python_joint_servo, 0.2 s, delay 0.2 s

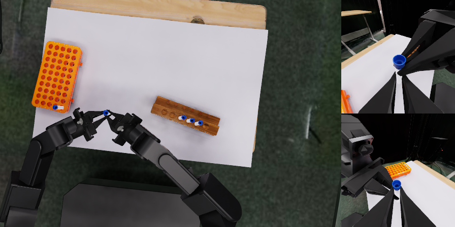R joints -40 18 49 -94 -44 7 37, 490 70 211, 49 81 -34, 86 -52 0, 12. L joints 25 -20 -17 92 41 -37 -48, 491 79 180, 51 -77 -39, -84 -55 -1, 11. Camera 469 -128 1507, 4 1 -100, 12 -99 0
right.servo_j([-0.695, 0.312, 0.857, -1.638, -0.771, 0.129, 0.643])
right.gripper.move(0.012)
left.servo_j([0.438, -0.343, -0.289, 1.600, 0.722, -0.654, -0.834])
left.gripper.move(0.011)

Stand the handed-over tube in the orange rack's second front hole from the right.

right.servo_j([-0.697, 0.312, 0.857, -1.636, -0.771, 0.132, 0.643])
right.gripper.move(0.027)
left.servo_j([0.439, -0.343, -0.289, 1.600, 0.723, -0.655, -0.835])
left.gripper.move(0.005)
